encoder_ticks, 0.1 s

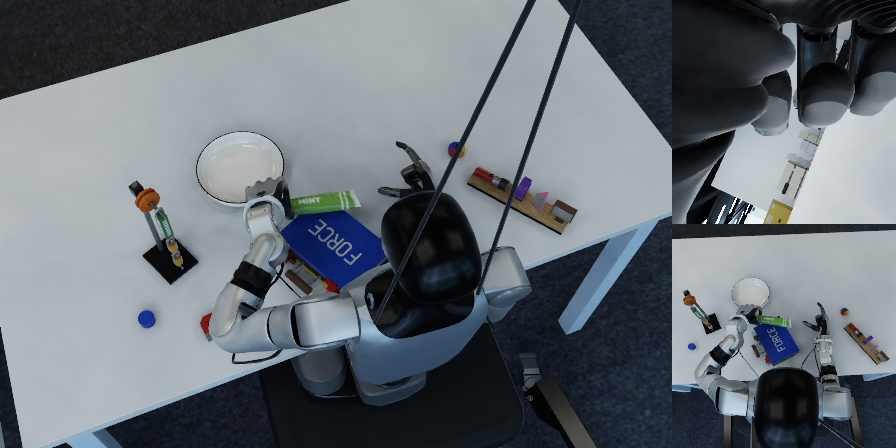R joints -3 -7 4 26 -19 -19 -13, 368 -100 68, 51 84 19, 79 -54 29, 84, tips -30 46 135, -27 149 126, -32 75 77, -47 78 73, -57 80 60. L joints -20 45 -30 -23 31 41 -43, 325 118 103, -3 -52 -85, 100 -4 -1, 28, tips 13 76 132, 11 117 130, 14 82 77, 29 84 75, 42 84 66. Camera -418 243 1305, 49 -14 -86, -28 -96 0
2018,1967,2090,2338,1831,1826,1901,84,-30,46,135,-27,149,126,-32,75,77,-47,78,73,-57,80,60,1815,2563,1712,1790,2404,2511,1563,28,13,76,132,11,117,130,14,82,77,29,84,75,42,84,66

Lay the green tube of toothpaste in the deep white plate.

2018,1967,2090,2338,1831,1826,1901,84,-30,46,135,-27,149,126,-32,75,77,-47,78,73,-57,80,60,1761,2532,1687,1892,2461,2585,1584,0,13,76,132,11,117,130,14,82,77,29,84,75,42,84,66
